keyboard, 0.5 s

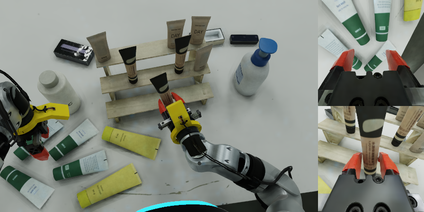R 20 534 261, -37 30 88, 89 -18 43, 28. L -261 548 150, 7 97 -24, 30 -25 -92, 56. Camera 639, 0 91 41, 100 0 0

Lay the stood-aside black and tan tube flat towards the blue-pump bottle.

R> d48 f23 s39 k19 q21 l14 x11 L> x1
